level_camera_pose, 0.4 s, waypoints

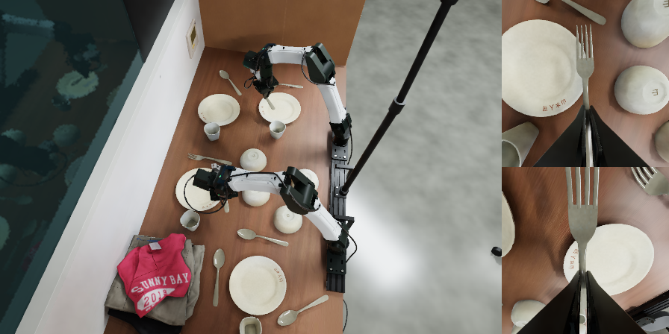R 72 1163 1110, 3 100 -1, 89 -2 45, 10. L -103 1163 602, -5 92 38, 99 -2 17, 10. Camera 1252, 0 85 53, 100 0 0
R518791528503600499589498545010 L474791400495592538599498517010

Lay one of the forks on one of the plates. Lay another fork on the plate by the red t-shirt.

R542793517505600502525497597000 L460790404469594517553501585000
